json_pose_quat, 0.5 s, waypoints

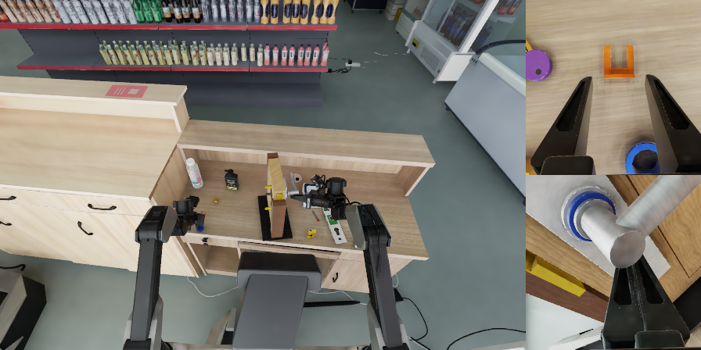R 516 -110 207, 29 94 -19, 77 -35 -54, 0. L 529 318 31, 68 -13 -72, -19 -98 -1, 37. Camera -59 5 1013, 65 1 -76, 1 -100 0
{"right": {"position": [0.516, -0.110, 0.207], "rotation": [0.508, -0.726, -0.262, -0.381], "gripper": 0.000}, "left": {"position": [0.529, 0.318, 0.031], "rotation": [0.032, 0.923, -0.090, 0.372], "gripper": 0.037}}

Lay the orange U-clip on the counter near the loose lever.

{"right": {"rotation": [0.509, -0.726, -0.262, -0.381]}, "left": {"position": [0.537, 0.314, 0.006], "rotation": [0.030, 0.923, -0.094, 0.371], "gripper": 0.038}}
